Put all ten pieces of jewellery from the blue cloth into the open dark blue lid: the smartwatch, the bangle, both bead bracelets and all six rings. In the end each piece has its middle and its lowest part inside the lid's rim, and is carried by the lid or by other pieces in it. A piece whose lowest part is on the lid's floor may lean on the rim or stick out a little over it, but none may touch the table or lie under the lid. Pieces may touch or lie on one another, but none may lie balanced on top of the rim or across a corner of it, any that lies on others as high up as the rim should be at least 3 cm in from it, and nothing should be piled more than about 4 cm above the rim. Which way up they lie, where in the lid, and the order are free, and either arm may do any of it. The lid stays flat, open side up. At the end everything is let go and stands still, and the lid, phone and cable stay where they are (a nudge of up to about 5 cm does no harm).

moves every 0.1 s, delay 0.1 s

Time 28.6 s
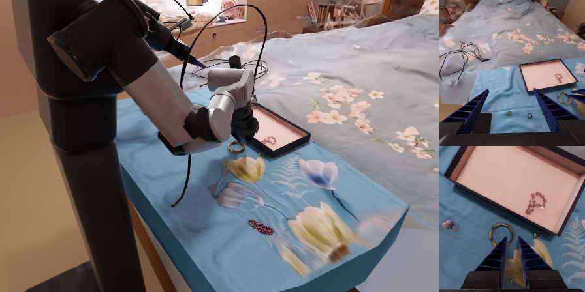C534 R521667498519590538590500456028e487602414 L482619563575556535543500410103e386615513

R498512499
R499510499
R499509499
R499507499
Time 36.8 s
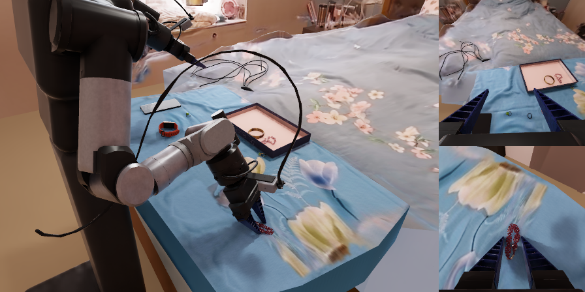C534 R527674406552582474456500410034e450606376 L482619563575556535543500410103e386615513

R499501502500499500491
R499500502500499500491
R498500501501499501491
R498500501
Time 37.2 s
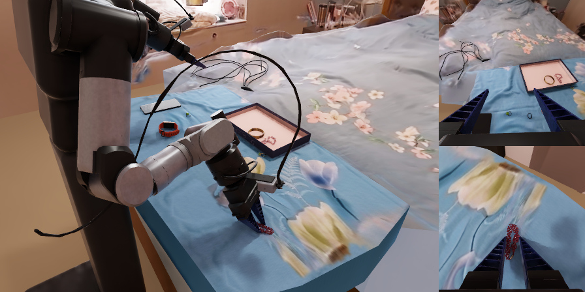C534 R527674406552582474456500410030e450606376 L482619563575556535543500410103e386615513

R499500501
hold
hold
R501491506500499500490
R502481511500498499490
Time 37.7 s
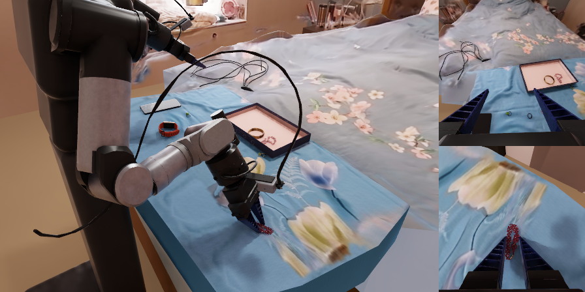C534 R526673407551582475456500410030e451606376 L482619563575556535543500410103e386615513

R507468528501490498490
R510462540501483497490
R513471553501481496490
R513485560501481497490
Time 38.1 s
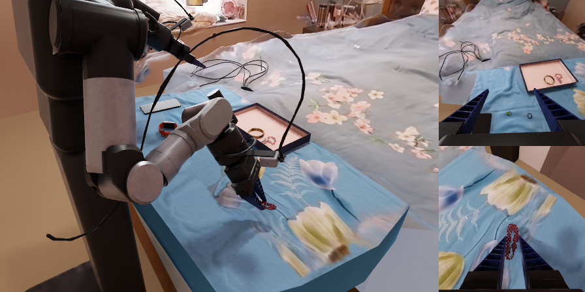C534 R529661419557581484472501404030e456606378 L482619563575556535543500410103e386615513

R514493564501480497490e520509528
R514498564501480498490e518508529
R513500563501481498490
R514500563501481497490
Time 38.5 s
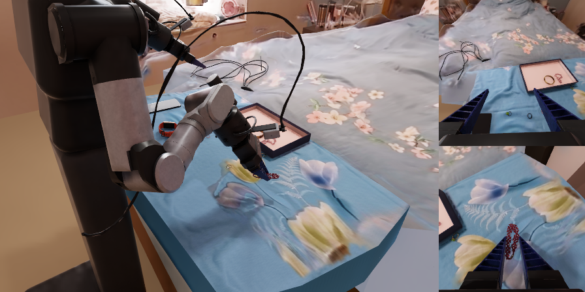C534 R535658445562579503501503400030e464609388 L482619563575556535543500410103e386615513

R513500563500481497490
R513500563500481497490
R514500563501481497490
R514500562501481498490
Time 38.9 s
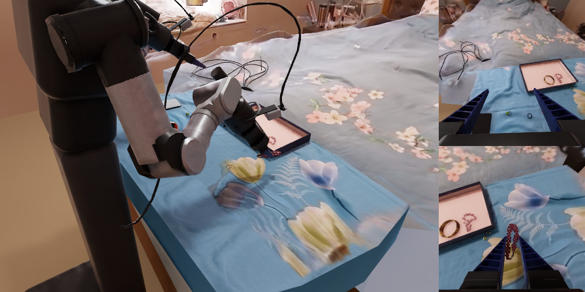C534 R541658472561576522530503405030e475608399 L482619563575556535543500410103e386615513

R514499562500481498490
R514499562500482497490
R514500562501482497490
R514500562500481497490
